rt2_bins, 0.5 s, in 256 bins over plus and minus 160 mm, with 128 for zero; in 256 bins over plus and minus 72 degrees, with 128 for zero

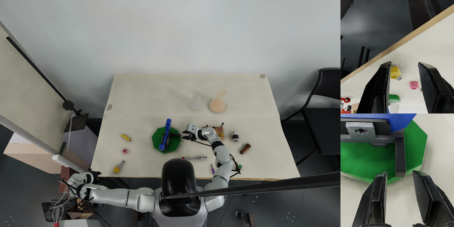R 377 -48 54, 22 84 -50, 97 -25 0, 28. L 155 411 42, 36 -31 -88, 73 68 6, 30. Camera -96 17 1053, 53 1 -85, -3 -100 -3

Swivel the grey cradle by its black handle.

0 127 128 126 128 129 128 168 128 128 128 128 128 128 159
